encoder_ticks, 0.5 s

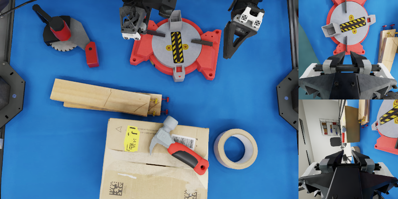R joints -55 9 33 56 96 -46, 85 -191 176, -87 37 -34, 33 -8 -94, 30. L joints 30 24 2 -18 53 50, 198 23 83, -8 -27 -96, -98 19 3, 17. Camera -178 7 784, 23 0 -97, 2 -100 1
1423,2155,2418,2681,3136,1528,30,2389,2327,2068,1847,2646,2621,17

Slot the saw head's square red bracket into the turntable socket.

1423,2155,2418,2681,3136,1528,30,2377,2224,2149,1915,2612,2449,18
